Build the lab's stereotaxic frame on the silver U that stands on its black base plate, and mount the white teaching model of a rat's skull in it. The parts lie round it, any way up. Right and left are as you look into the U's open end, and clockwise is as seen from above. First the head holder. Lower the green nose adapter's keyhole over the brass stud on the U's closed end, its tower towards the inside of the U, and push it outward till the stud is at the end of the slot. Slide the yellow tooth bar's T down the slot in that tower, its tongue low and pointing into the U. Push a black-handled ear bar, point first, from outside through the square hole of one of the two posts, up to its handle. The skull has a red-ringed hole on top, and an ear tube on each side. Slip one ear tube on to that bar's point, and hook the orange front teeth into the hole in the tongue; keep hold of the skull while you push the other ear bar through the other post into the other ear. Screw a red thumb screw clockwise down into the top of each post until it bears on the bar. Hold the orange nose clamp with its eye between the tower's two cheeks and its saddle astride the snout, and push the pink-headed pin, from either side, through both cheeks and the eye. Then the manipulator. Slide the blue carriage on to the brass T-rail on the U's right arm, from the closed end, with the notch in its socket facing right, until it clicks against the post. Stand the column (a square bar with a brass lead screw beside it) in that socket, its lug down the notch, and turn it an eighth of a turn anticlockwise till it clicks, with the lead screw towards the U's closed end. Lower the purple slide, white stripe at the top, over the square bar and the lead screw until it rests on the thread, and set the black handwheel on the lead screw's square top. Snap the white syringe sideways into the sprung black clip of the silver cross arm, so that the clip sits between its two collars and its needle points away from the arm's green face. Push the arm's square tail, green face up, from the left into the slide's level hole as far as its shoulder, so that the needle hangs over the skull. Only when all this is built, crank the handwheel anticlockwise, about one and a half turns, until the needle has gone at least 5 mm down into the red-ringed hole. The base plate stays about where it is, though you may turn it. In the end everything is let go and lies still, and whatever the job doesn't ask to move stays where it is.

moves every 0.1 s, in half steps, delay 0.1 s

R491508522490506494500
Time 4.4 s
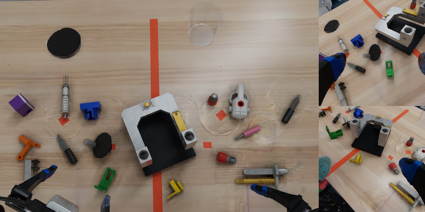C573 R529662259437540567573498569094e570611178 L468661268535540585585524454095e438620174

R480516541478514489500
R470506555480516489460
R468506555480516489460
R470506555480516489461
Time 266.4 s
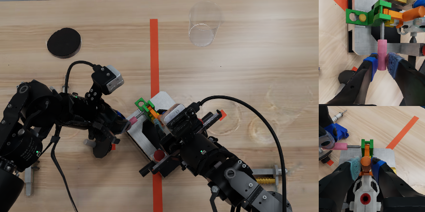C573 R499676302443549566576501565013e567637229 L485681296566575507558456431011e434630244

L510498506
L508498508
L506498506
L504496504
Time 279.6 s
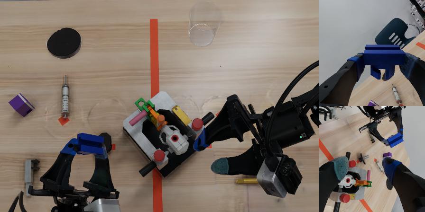C573 R513640271417546469444431547047e586607241 L471650283522475594568574504044e435635194

R500490492510480498500 L503470474525518519490
R496496498504494500500 L505470474527520519490
R496500498 L503470474525520519490
L503472476525518517490
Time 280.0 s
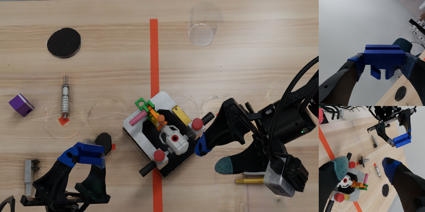C573 R514639270421550464439430536047e585606244 L473643278539461584559580510044e433633192

L501486484516510511490e513502489
L503488488512510511490
L505486484514512511490
L505484484516512511490e512502493
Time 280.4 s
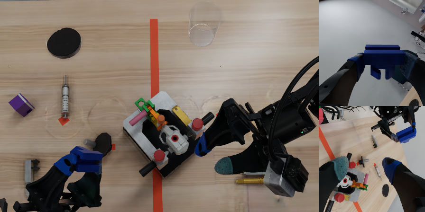C573 R514639269421550463439430536047e585606244 L474639275550455574553583515043e434633191

L500492492510506506490e525508487
L498494496506502504490
L502494490506506506490
L502490490508508508490
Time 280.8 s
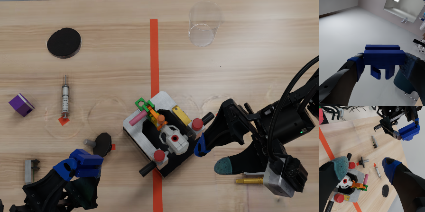C573 R514639269421549463439430536047e585606244 L474637273557452567550585518043e435633191

L503490488510510508490e522508493
L502488490512510509490e530512491
L498494496
hold
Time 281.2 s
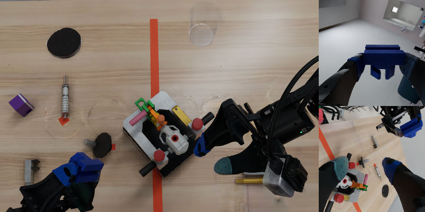C573 R514639269421549463439430536047e585606244 L475635271564451560546586521044e437634190

hold
hold
L504492490508508508490
L509480482519516515490
L509474478525522519490e497506512
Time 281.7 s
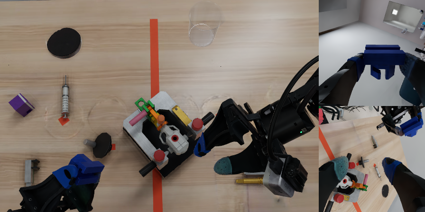C573 R514639269421549463439430536047e585606244 L476634269567451556545587522044e438635190

L507472482527522519490e499508516
L507472484525520517490
L511474482525520519490
L511478482525522521490
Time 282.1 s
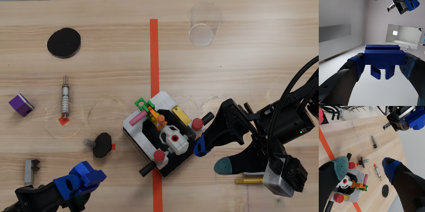C573 R514639269421549463439430536047e585606244 L478629265581453536537587531044e436635194

L509478484525522521490
R500502500 L511480484525522521490
L511482484525520521490
L513484487523522521490
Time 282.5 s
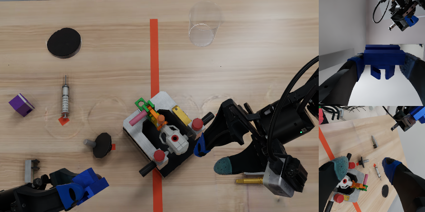C573 R513639269421549463439430536047e585606244 L480625261591461515530586541044e431634199

L513486487523522521490
L513488489523522521490
L515490487523522521490e466480539
L515492489523522523490e464476540
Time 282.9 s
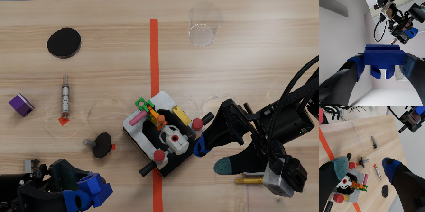C573 R513639269421549463439429536047e585606244 L482624258597475496524583551044e427633205

L514494491523520523490
R500500498 L514496493523520523490
L516498493523522523490
L516500495523522523490e474472549
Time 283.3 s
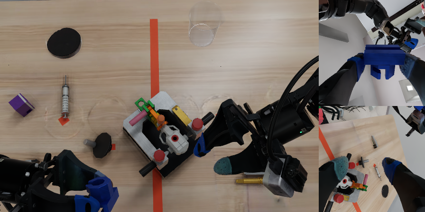C573 R513639269421549463439429536047e585606244 L485623257598493479518577561044e422630213

R500500500 L516502495521520523490e472466549
R500502500498498500500 L516506497523518525490
L518506499523520523490
L520508501521520523490
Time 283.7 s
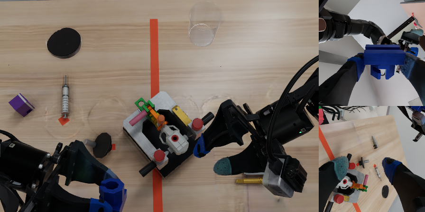C573 R513639269422549462439430536047e585606244 L488625256593514466515571569044e419626223

L522510503521518523490e498478554
L522512503523518525490e498474554
L522514505523518525490
L522518507521518525490
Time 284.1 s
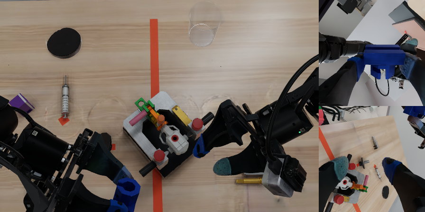C573 R513639269422549462438430536047e585606244 L492628256583536458512562578044e420623233

L524520505521520523490
L524524509521518525490
L525528513521516527490
L527532515521516527490
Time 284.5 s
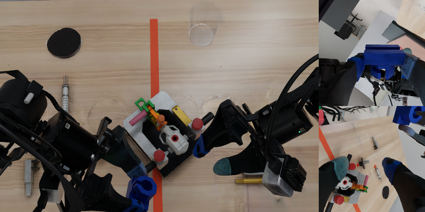C573 R513639269422549462438430536047e585607244 L496633258569557455512552585044e423620244

L527534517521516525490
L527538519519514525490
R500500498 L525538519515512523490
L519530513511508517490
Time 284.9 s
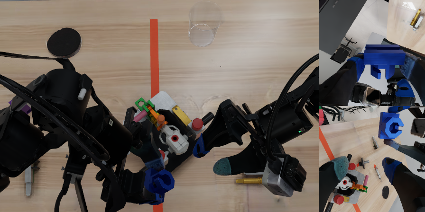C573 R513639269422549462438430536047e585607244 L502641262552575459512541590043e430616253

L515524513509506512490e515474525
L514522511508504510490e509468524
L509518512508504508490
L508516508506504506490
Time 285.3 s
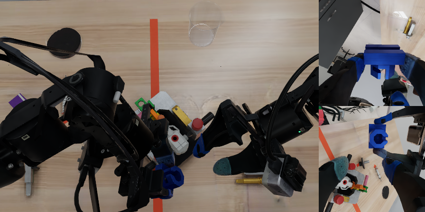C573 R513639269422549462438430536047e585607244 L504646264543582462512537592043e434612258

L510514506504504504490
L508512506504502504490e507472516
L508512508504502506490e505468516
L504512510506502506490
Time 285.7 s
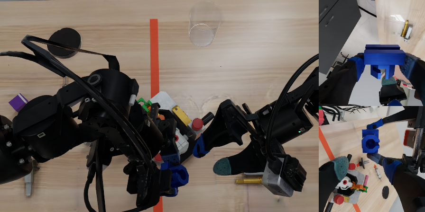C573 R513639269422549462438430536047e585607244 L506649265539585463513534593043e436610260

L506508506
L504504502
hold
hold
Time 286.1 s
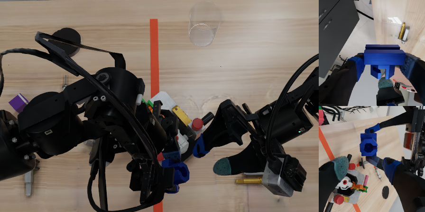C573 R513639269422549462438430536047e585607244 L506650266537586464513533593043e437609262

hold
R488506495
R476510491500498500500
R473512487
R473512487500496502500
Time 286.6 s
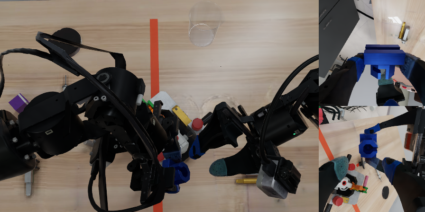C573 R511640268422550462438430535047e584607245 L507650266537586464513533593043e437609262

R477512487
R478512489
R482510489
R488506493
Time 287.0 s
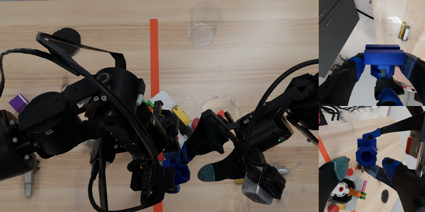C573 R507643267422550462438429534047e583609245 L507650266537586464513533593043e437609262

R488504493
R486506491
R484508489
R484508491
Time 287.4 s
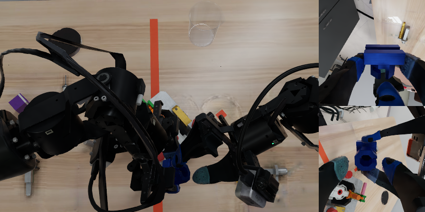C573 R505644266422550462438429534047e583610246 L507650266537586464513533593043e437609262

R488504493498500500460
R494502496498500500460
R498500496500500500466
R496500498500498500471
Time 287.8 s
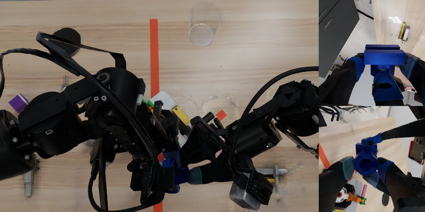C573 R504645265422550462438429534030e582611246 L507650266537586464513533593044e437609262

R498500498498498500471
R498500498498500502471
R496500496
hold
hold
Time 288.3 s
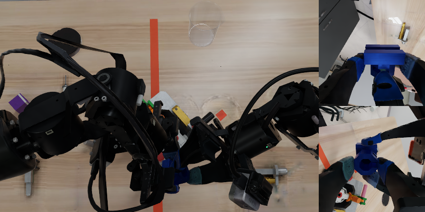C573 R504645265422550462438429534030e582611246 L507650266537586464513533593044e437609262

hold
L498500500500500500518
L496500500500500500518
L496500500500498500515
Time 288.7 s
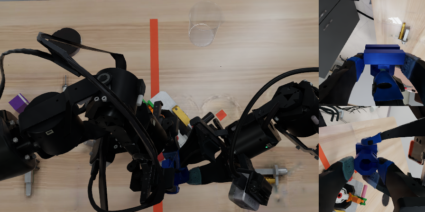C573 R504645265422549462438429535030e582611246 L507650266537586464513533593051e437609262

L496502500
L490486508
L479468515e488468503
L475460521e486462503
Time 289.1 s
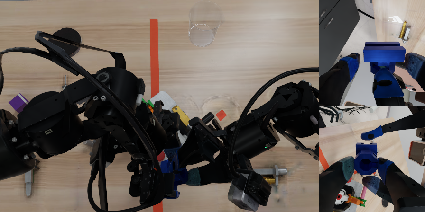C573 R503645265422549461438429535030e582611246 L506648266538585464514533593059e436608262

L475464523
L469472513492486504500
L462476506484474503500
L462478500480470501510
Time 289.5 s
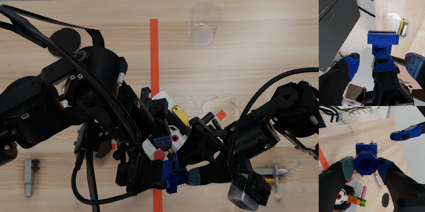C573 R503645265422549461438429535030e582611246 L502641269540584463508537592059e433602261

R502500502 L468476497478472497510
L478478491476474493506
L487480487474474491500
L495480484473476487500
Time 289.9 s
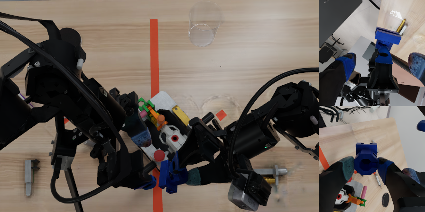C573 R503645265422549461438429534030e582611246 L497636268551576459492552585069e426602257

L497480486473476487500
L499480488475476487500
L500478490475476485500
L500478490475478485500
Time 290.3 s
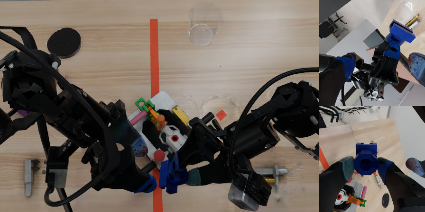C573 R503645265422549461438429534030e582611246 L497632266566561456485568572069e422603252

R500500502 L498478492473478485500
L500478496473478485500
L500480500473476485500
L500480500473476485500
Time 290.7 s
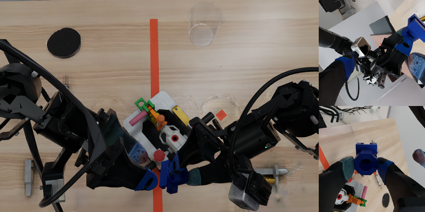C573 R504645265422549461438429535030e582611246 L498626265579544458484582555069e418605247

L498482502473478487500
R500500502 L498482504473480487500
R500502502502500500490 L498482506473478485500e489516473
R497504514496512496490 L498486508473478485500e491518474
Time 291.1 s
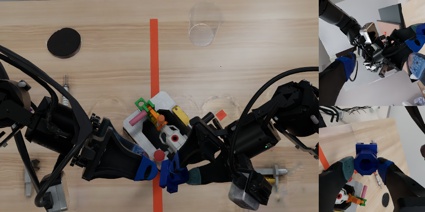C573 R504645265422549461438429534030e582611246 L499622266590527465486592536069e415606243

R493508528488528491490 L498486510473478485500
R490508534486534491490 L495488512473478487500
R490506534486532491490 L495490514471480487500
R490504534486532491490 L495494516471480487500
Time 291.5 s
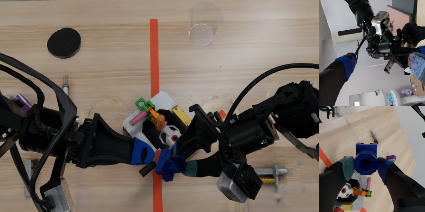C573 R502646271419551472442436550030e582612245 L499618268597510476493599515069e414608238

R488504534486534493490 L493496518471480487500
R487502531486532495490 L491498518471480487500
R487502531484530493490 L491500518471480487500
R490504536484532491490 L491504518471482487500
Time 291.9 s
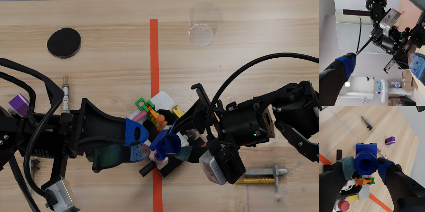C573 R500646280416552488455444570030e582611246 L498617273599496490503600494069e413609235

R490504536486532491490 L491506520471482487500
R490504534486530491490 L489510522468482489500
R486500533486530493490 L487514519468482489500
R485500531486530493490 L485518519468482489500
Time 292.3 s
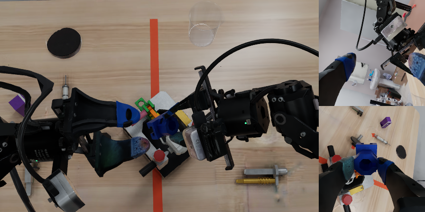C573 R499647288418557502472455585030e581609248 L497617278599486506515596475069e412611233

R485502531484530493490 L485520517466484488500
R483500531484530495490 L485522517466484488500
R484502533484530495490 L483526517466484488500
R486502535486530493490 L483530515466484488500
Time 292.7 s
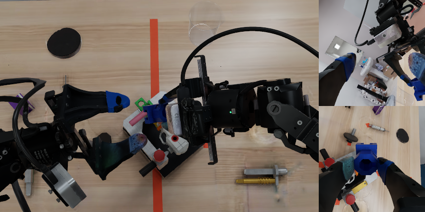C573 R497649295422562513490467594030e579610251 L495619282595479522528586457069e412612230

R488504536486530493490 L481534515466484488500
R491508532484530493490 L481536513466486488500
R491512532482530493490e473522515 L481538513466486490500
R491514530482528491490e469526515 L482540509464486490500e501512480
